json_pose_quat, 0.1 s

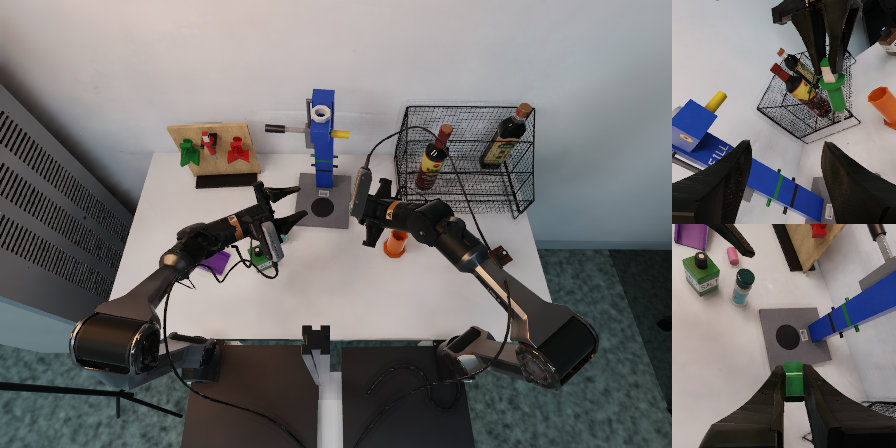R 283 -61 270, 50 49 -72, 87 -25 43, 14. L 294 70 282, 50 -86 -11, -59 -24 -77, 50. Camera -110 0 965, 46 -2 -89, 0 -100 2
{"right": {"position": [0.283, -0.061, 0.270], "rotation": [0.021, -0.697, -0.610, -0.375], "gripper": 0.014}, "left": {"position": [0.294, 0.070, 0.282], "rotation": [0.051, 0.421, -0.616, 0.664], "gripper": 0.050}}

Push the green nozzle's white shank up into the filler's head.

{"right": {"position": [0.282, -0.033, 0.297], "rotation": [0.003, -0.606, -0.678, -0.417], "gripper": 0.001}, "left": {"position": [0.295, 0.070, 0.281], "rotation": [0.051, 0.422, -0.617, 0.662]}}
